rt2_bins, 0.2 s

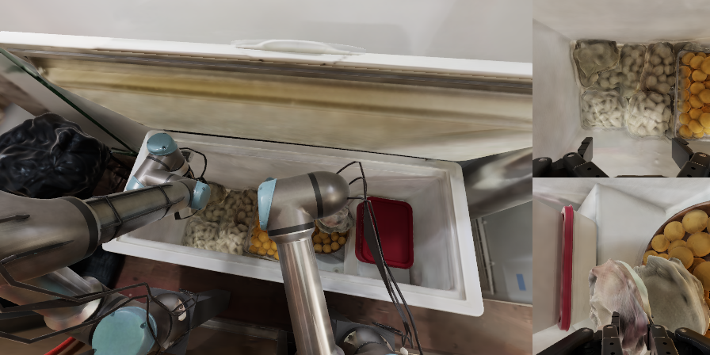R 496 -193 305, -12 -83 -55, 2 55 -84, 27. L 433 346 571, -14 0 -99, -2 -100 0, 88. Camera 182 -47 1456, 36 12 -92, 15 -99 -7

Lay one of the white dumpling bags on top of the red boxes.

0 128 128 128 128 128 128 255 128 128 128 128 128 128 1
